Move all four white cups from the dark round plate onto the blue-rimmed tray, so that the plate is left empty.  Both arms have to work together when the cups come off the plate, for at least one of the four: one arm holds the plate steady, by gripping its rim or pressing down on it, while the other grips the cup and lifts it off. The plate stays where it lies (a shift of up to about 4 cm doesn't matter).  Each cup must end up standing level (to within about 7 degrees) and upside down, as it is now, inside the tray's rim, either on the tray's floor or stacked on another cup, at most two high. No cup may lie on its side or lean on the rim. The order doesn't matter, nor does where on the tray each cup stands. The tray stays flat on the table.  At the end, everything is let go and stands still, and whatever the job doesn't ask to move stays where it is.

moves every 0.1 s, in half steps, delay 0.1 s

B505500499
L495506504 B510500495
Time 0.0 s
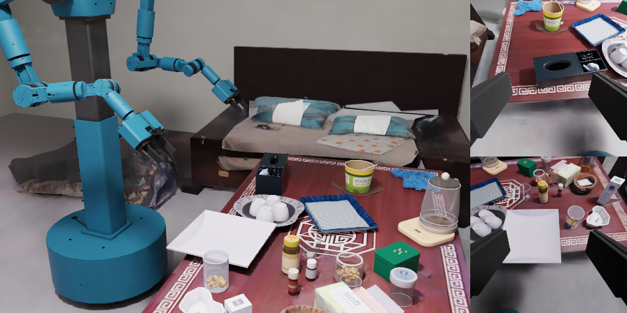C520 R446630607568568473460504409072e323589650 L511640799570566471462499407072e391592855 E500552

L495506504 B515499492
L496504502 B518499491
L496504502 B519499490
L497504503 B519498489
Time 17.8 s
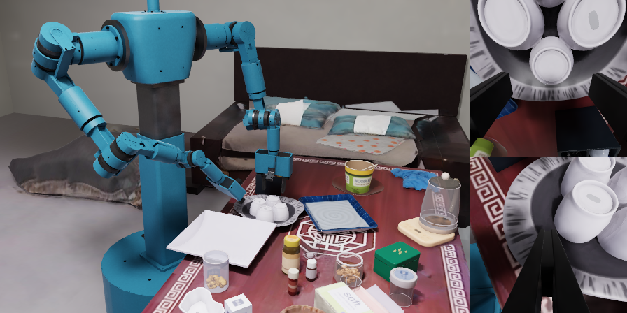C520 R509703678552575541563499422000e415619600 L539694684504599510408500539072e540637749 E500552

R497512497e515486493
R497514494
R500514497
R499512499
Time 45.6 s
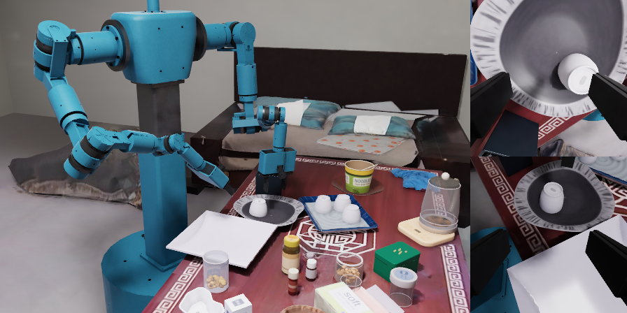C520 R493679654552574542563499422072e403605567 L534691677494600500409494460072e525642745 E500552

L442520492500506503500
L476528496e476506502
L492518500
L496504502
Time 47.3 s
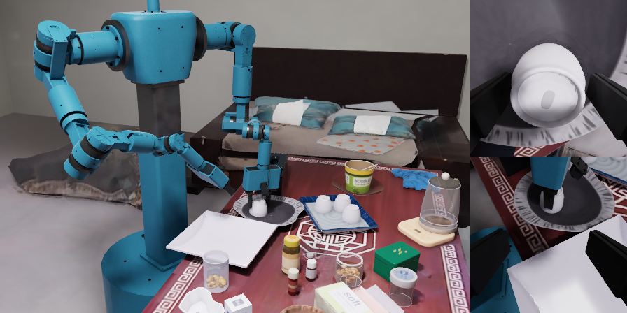C520 R493679654552574542563499422072e403605567 L524707677492600501407493463065e516645748 E500552

L500502500500500500489
L500500500500500500489
L500500500500500500494
L500478500500500500494
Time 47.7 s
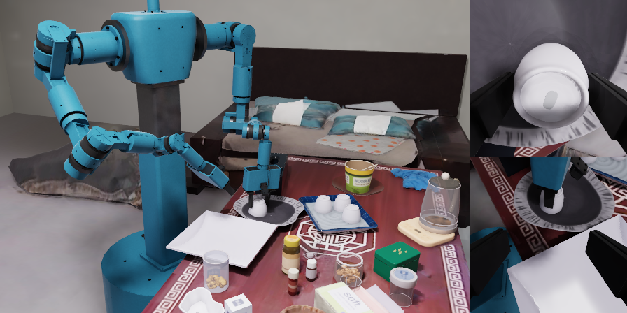C520 R493679654552574542563499422072e403605567 L524707677492600501407493463063e516645748 E500552

L500456500500500500494
L527438492499496499504
L552428486498492496500
L591448476498490496500
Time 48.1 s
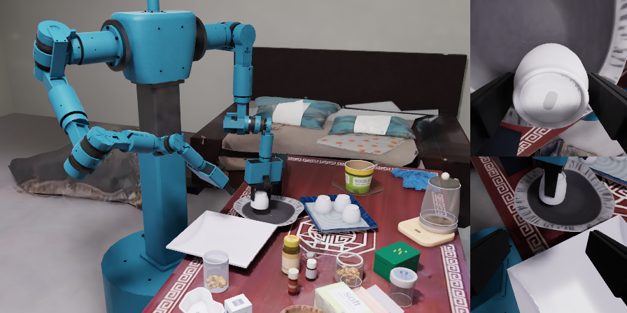C520 R493679654552574542563499422072e403605567 L531695676494600501409495459063e522642744 E500552

L619474470498490496500
L627486471500490497500
L629492471500488497500
L632494471500488494500
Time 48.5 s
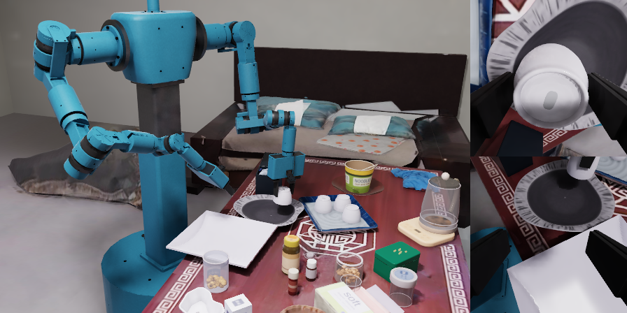C520 R493679654552574542563499422072e403605567 L554692670495600501412496453063e534636737 E500552

L629492471500488494500
L631494472500488494500
L632496471500488494500
L604518477500490497500
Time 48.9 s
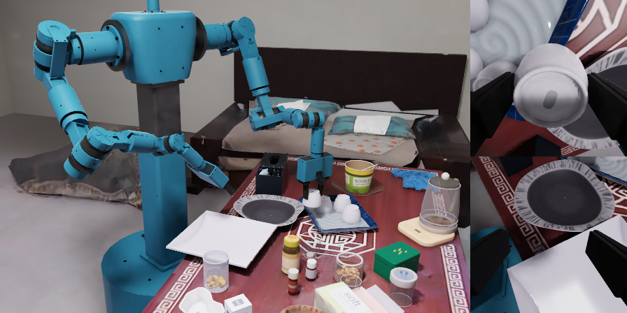C520 R493679654552574542563499422072e403605567 L585692663500600500416500445063e548626729 E500552

L583538482500492497500
L542542493
L508540500
L500522500
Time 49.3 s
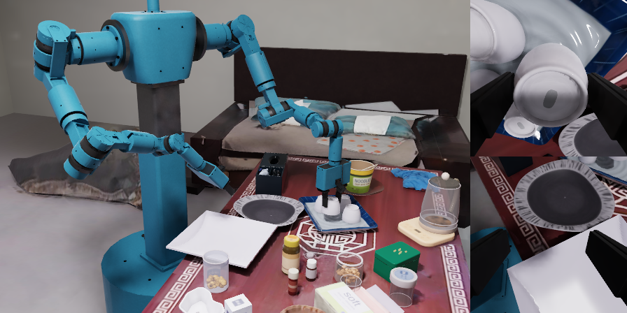C520 R493679654552574542563499422072e403605567 L593701662500600500418500442063e553621725 E500552

L500506500
hold
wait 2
L500510500
L500520500
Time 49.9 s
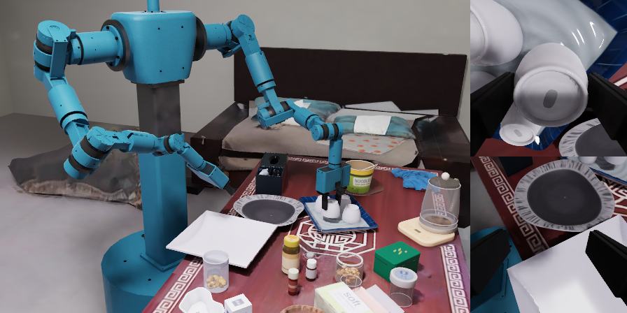C520 R493679654552574542563499422072e403605567 L593702662500600500418500442063e552621725 E500552

L499524501
L499524501
L500520500
L500518500
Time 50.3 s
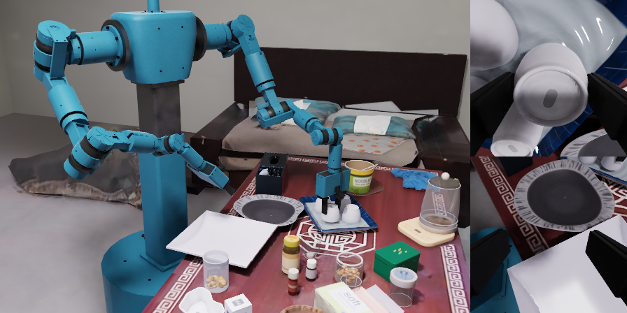C520 R493679654552574542563499422072e403605567 L593707662500600500418500442063e552621724 E500552

L500512500
L500508500
L499504501500498500514
L499502501500498500510
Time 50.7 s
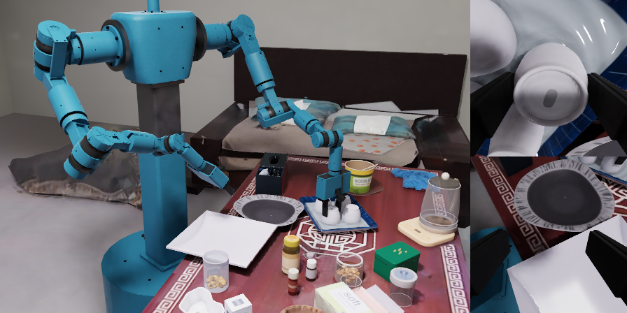C520 R493679654552574542563499422072e403605567 L593708661501600500418501442067e552621723 E500552

L500502500500500500506
hold
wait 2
L499482499
L500464500
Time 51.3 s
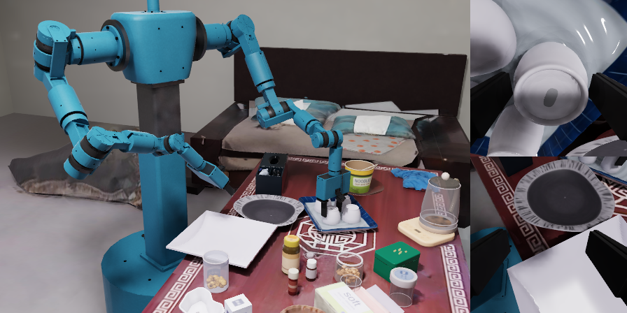C520 R493679654552574542563499422072e403605567 L593706661501600500418501442072e552621724 E500552

L500440503
L501418501
L502418532
L502424565
